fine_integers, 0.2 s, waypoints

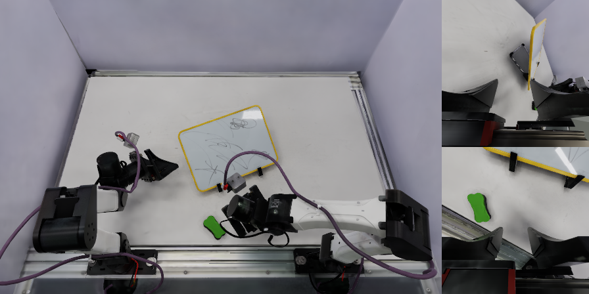R 116 -65 61, 47 26 -85, 59 -81 8, 58. L 287 186 75, 66 -71 -24, -36 -58 73, 78. Camera -166 18 951, 51 -1 -86, -1 -100 0
11636,-6549,6102,-27738,-9386,-8323,5840,28725,18612,7473,19430,234,10193,7779

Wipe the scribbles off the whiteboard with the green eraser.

9791,-1452,7202,-27459,-10399,-6782,5790,27515,16767,8257,18180,-220,9123,7670
